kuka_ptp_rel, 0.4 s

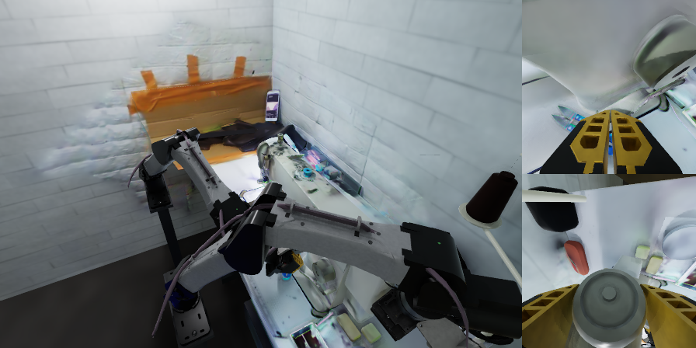R joints -45 129 128 -78 -27 45, 388 -525 167, 45 20 -87, -89 0 -46, 74. L joints -70 140 105 -11 -37 -30, 297 -293 58, 76 -33 -56, -41 -91 -1, 0. Camera 19 -639 680, 35 72 -60, 90 -43 0

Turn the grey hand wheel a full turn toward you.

R: PTP_REL {A1 -3.35, A2 -10.86, A3 -24.34, A4 24.73, A5 -12.33, A6 0.76}
R: GRIP(68.5)
L: PTP_REL {A1 0.09, A2 -0.01, A3 -0.08, A4 0.12, A5 0.06, A6 0.08}
